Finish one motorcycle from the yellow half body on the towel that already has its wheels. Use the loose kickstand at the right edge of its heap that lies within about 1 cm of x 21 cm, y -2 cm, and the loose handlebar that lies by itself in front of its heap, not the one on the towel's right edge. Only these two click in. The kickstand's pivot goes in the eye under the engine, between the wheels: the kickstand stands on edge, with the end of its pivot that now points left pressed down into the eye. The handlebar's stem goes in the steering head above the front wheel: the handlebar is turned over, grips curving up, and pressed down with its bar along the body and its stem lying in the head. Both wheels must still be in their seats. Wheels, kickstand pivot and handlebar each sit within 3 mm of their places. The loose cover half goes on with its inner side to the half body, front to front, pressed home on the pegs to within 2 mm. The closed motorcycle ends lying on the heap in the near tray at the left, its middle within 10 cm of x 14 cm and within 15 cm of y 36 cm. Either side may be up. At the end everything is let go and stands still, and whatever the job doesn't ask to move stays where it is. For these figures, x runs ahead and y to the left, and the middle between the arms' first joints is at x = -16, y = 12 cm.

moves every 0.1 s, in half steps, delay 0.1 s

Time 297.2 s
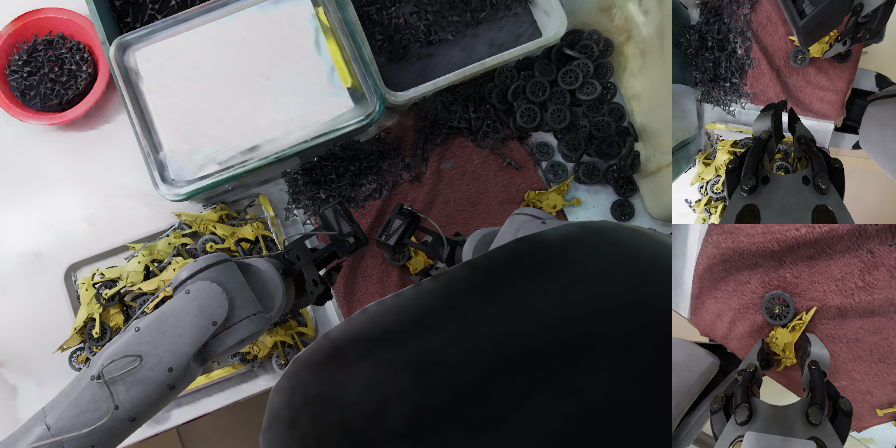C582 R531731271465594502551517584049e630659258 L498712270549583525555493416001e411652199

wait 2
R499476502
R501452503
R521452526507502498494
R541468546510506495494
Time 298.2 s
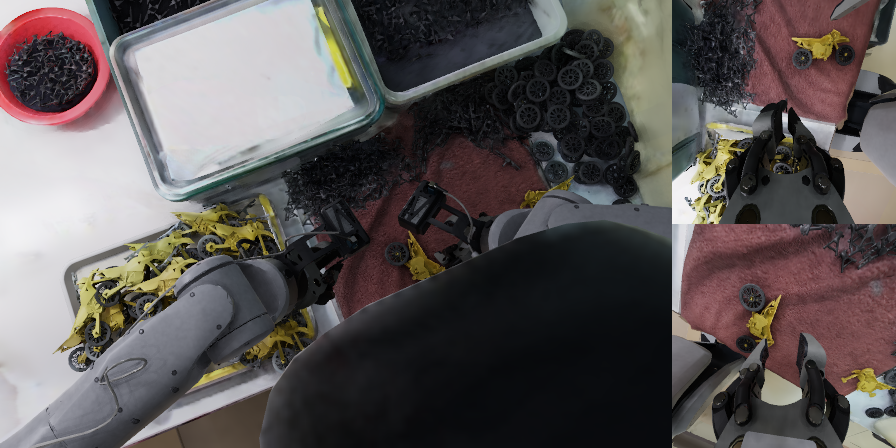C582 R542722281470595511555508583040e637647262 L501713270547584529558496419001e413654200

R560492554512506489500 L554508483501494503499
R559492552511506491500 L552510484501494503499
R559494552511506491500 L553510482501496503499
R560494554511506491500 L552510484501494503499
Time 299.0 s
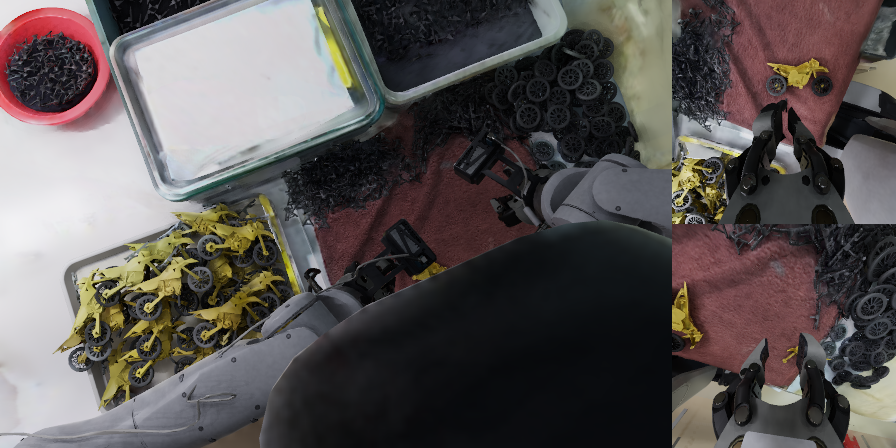C582 R562720300482595526562490578040e643628264 L519716266540585536565501424001e424665205

R537498534508504494500 L529512491
R531498527506502496500 L522510491
R525498521504502495500 L517510493500498500499
R516498514 L510508497
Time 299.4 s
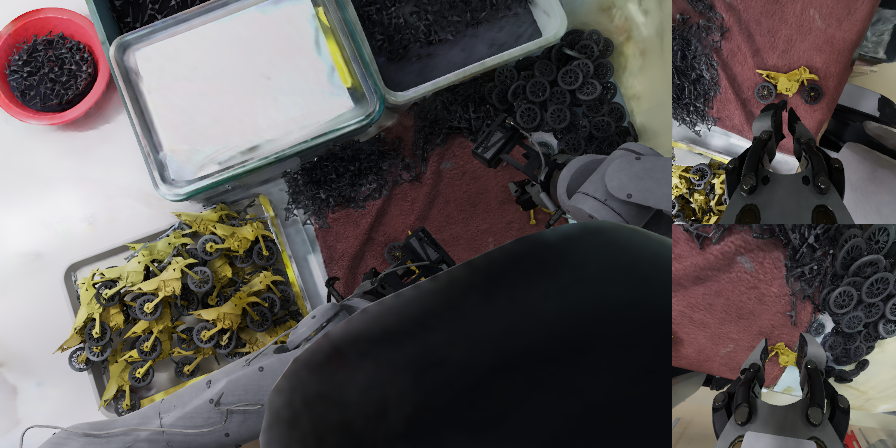C582 R570719307486594531563484576040e644623264 L525718265538584538567503426001e430668205

R507506511503502499494 L508510496
R502510511502500501494 L504514499
R499512508500500500487 L506514500
R501512504500500500487 L504514499
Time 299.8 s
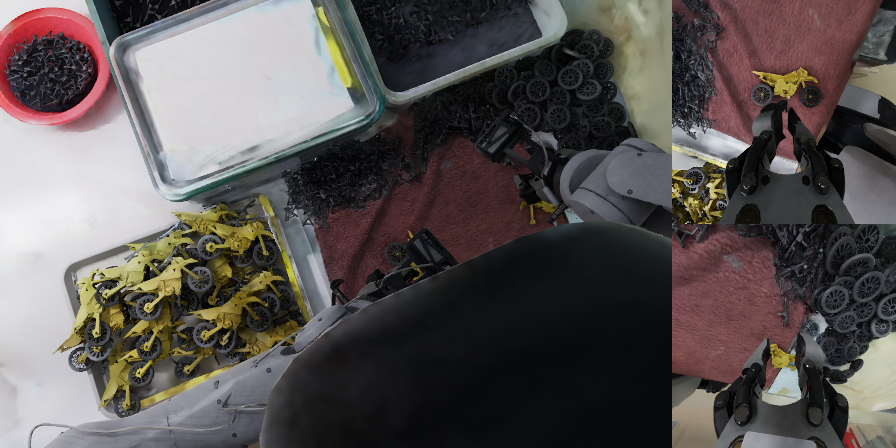C582 R571721309487594532563482576031e644624264 L526720265538585537567502426001e431669205

R500512506500502500487 L504512499
R500512506500502500492 L505512497
R501510504 L504512499
R499506502e498498506 L504508499
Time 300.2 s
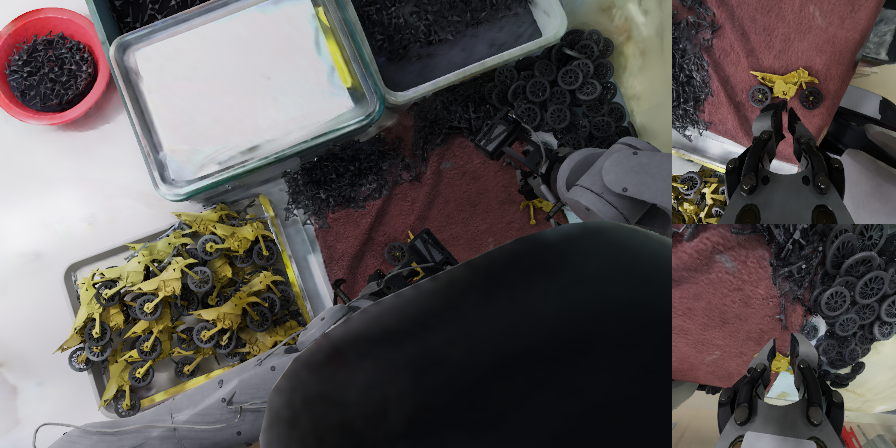C582 R571723310488594533564482575018e643626264 L526722265538585538567502426001e431669205

L503504499
R500498506
R502496507
hold
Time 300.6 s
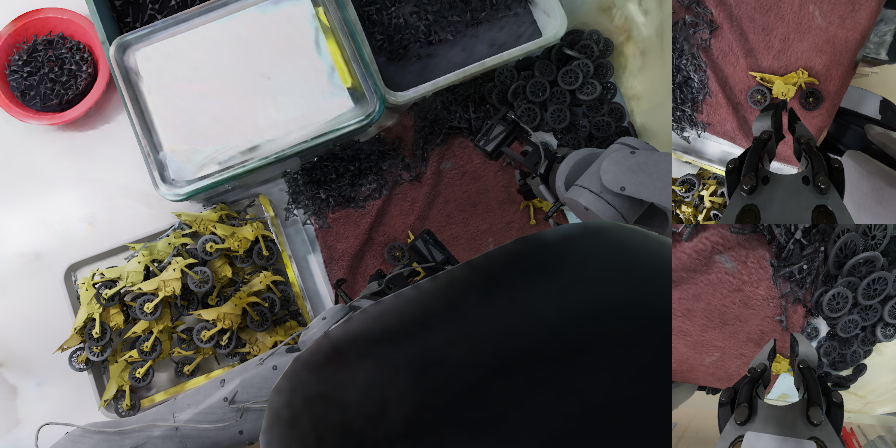C582 R571723310487594532564483575018e643626265 L527723265538585537567502426001e432670205

hold
hold
hold
L500508500
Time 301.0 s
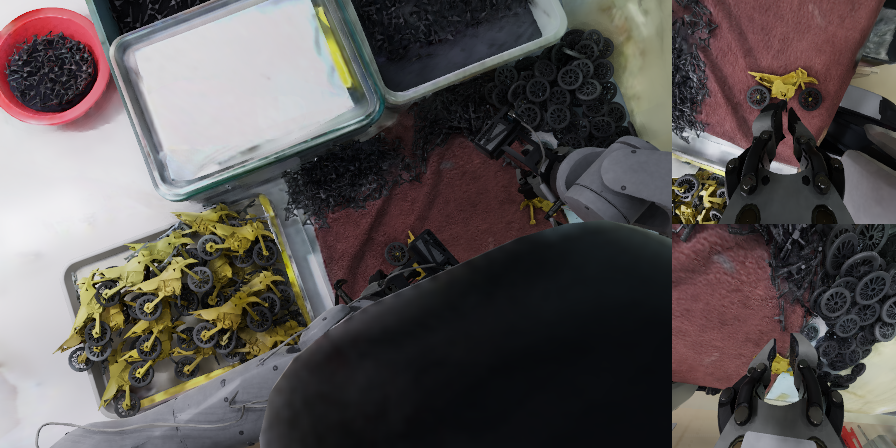C582 R571723310488594532564482575018e643626265 L527723264538585537567502426001e432670205

L498514499
L499512497
L499510497
L498510499
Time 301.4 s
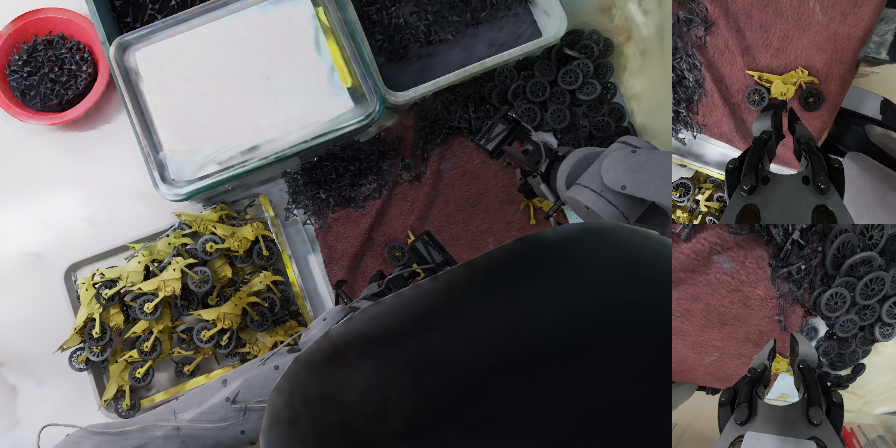C582 R571723310488594532564482575018e643626265 L527725264538584538567502426001e432670204

L498510499
L498510499
L496510499
L496510499
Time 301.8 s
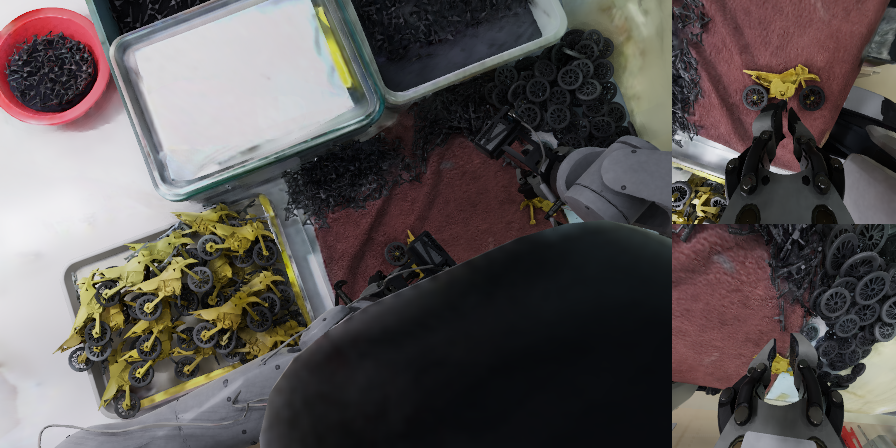C582 R571723310488594532564482575018e643626265 L527726264538584538567502426001e432670204

L496510499
L497510497
L499506497
L497506497
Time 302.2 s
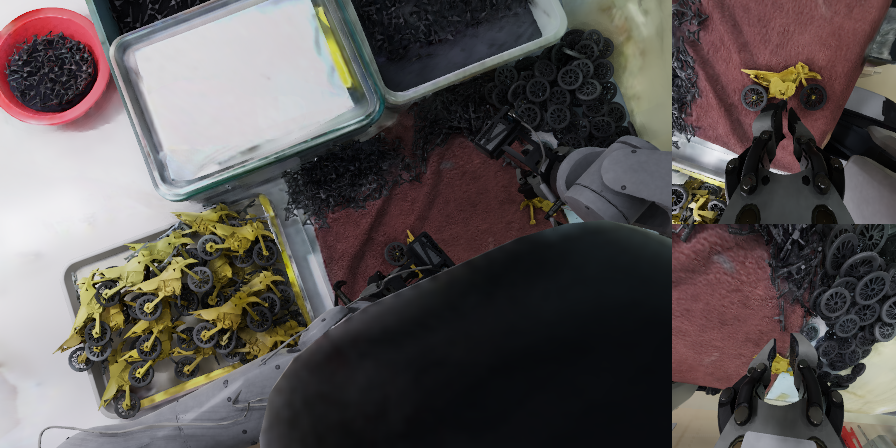C582 R571723310488594532564482575018e643626265 L527727264539584538567502426001e432670203

L497504497
L497504497
L497504497
L497504497
L497504497
L497504497
L498504499
L498504499
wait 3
L498502499501500503514
L498502499501500503511
L502498501500500500508
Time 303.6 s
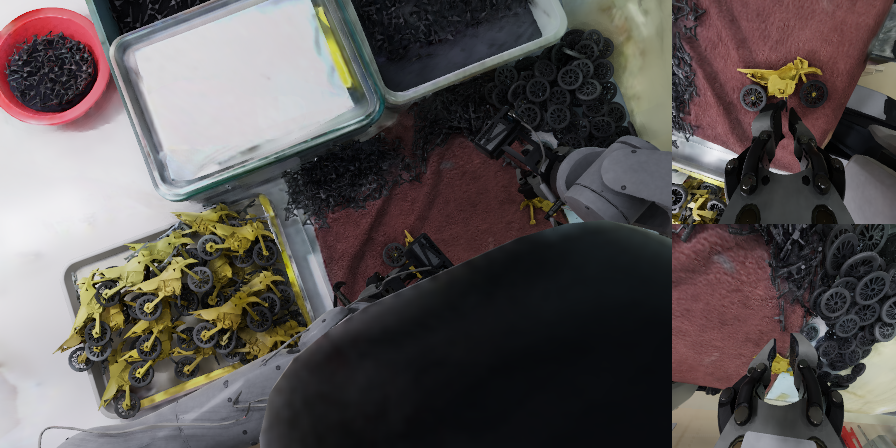C582 R571723310488594532564482575018e643626265 L526729264537585537567503426011e432670203

L503494505
L503494505
L501496503
L496488499
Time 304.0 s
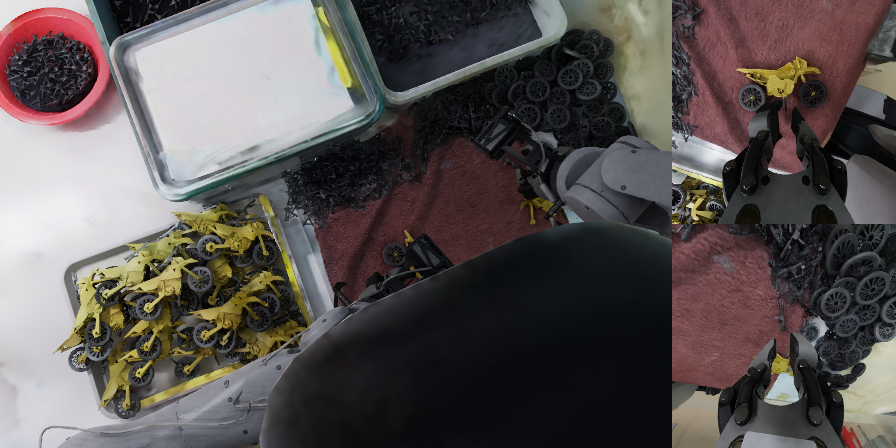C582 R571723310488594532564482575018e643626265 L526728264538585537567503426012e432670203

L492478493
R497516503 L484466490
R495532509502504501500 L482460490
R496532507 L480456495503500499506
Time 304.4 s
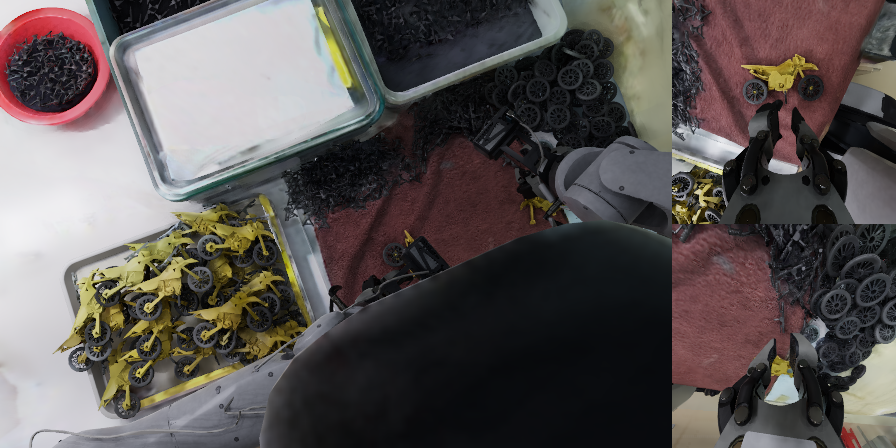C582 R571725311488594533564482575018e643627265 L524724262537585537567503426012e430669203

R497520501 L482458498501500498506
R499510502 L483462501
R499508502 L487468502
R499508502 L489474502
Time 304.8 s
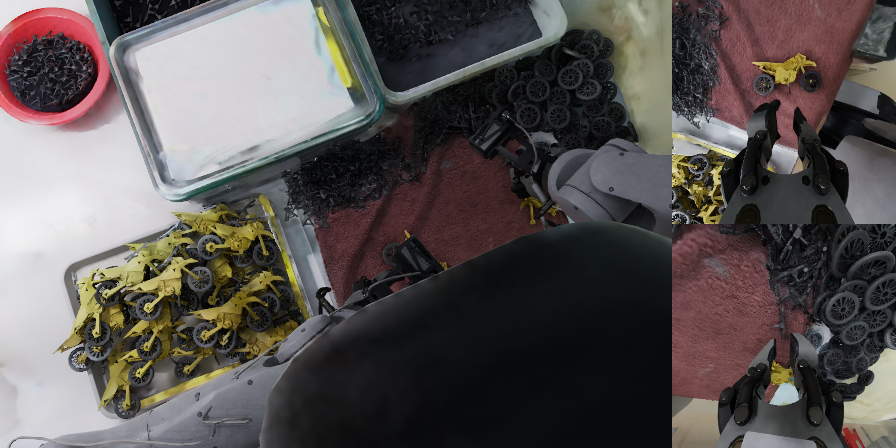C582 R570728312488593534565482574018e642631265 L520715261538585537567502426017e426666202

R499508502 L491480501
R501506503 L493484502
R502504501 L496490501
R501508503 L498494499
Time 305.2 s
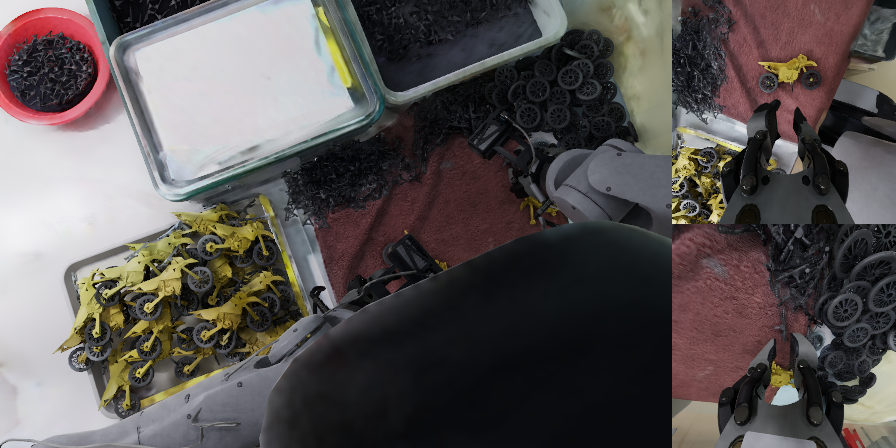C582 R570729312488593533565482574018e642632265 L519713262538585537567502426017e425665202

R501512504
R499510504
R499508504
R501510504
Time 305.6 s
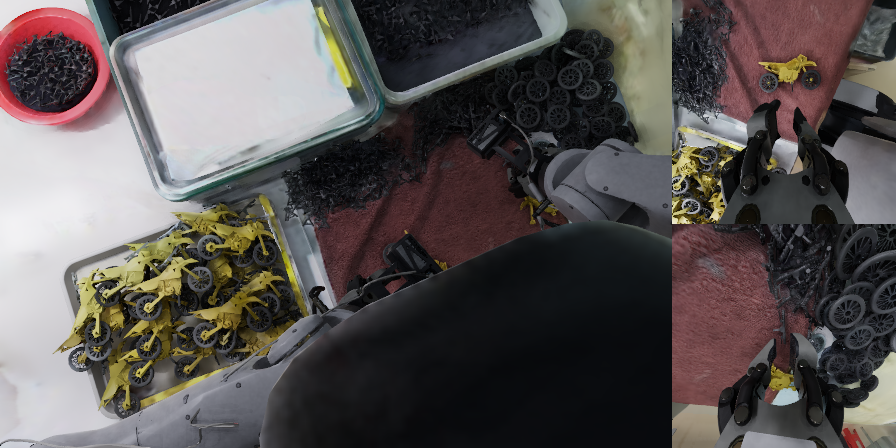C582 R570730312488593534565482574018e641633265 L519712262538585537567502426017e425665202

R501510503
R501506503500502500482
R502506501500502500482
R502504501500500500492
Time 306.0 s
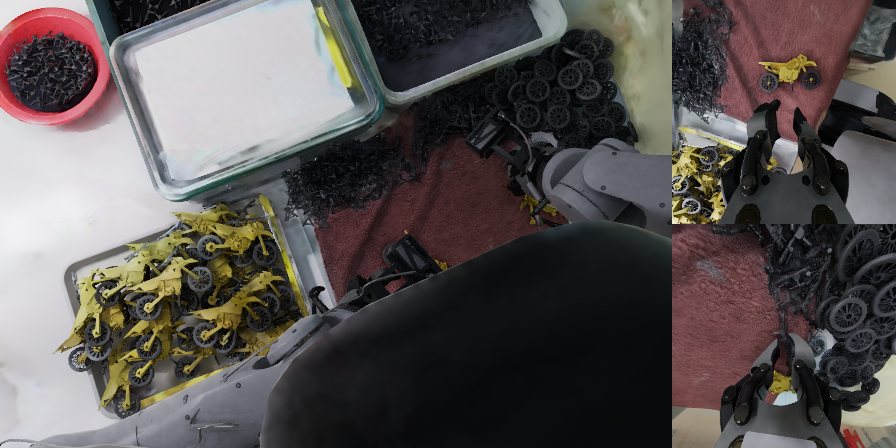C582 R569731313487593534565482574007e641634265 L519712262538585537567503426017e425665202

R503504499500500500494
R503504499498500499494
R503502499498502499494
R503502499
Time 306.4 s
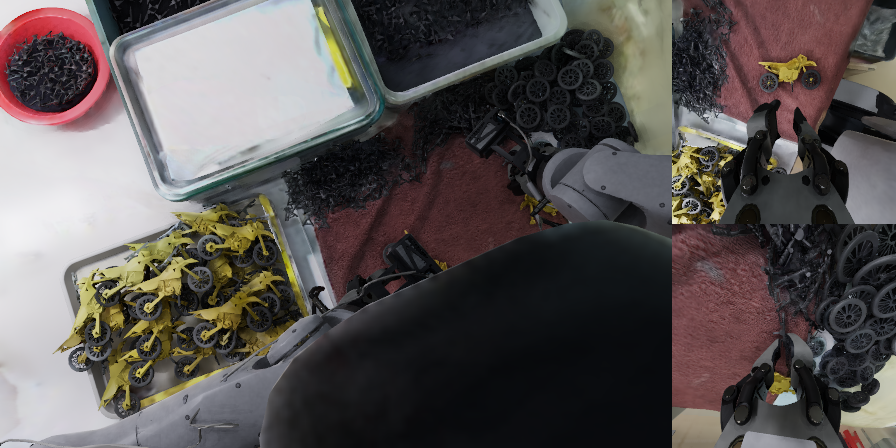C582 R569731313487593534565482574006e641634265 L519712262538585537567502426017e424665202

R503502499
R503502499
R503502499
R503502499
R503502499
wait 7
R505480491 L506492515496496486500
R508458482 L510482527491494471500
R494444481499500515494 L507480536489494465500
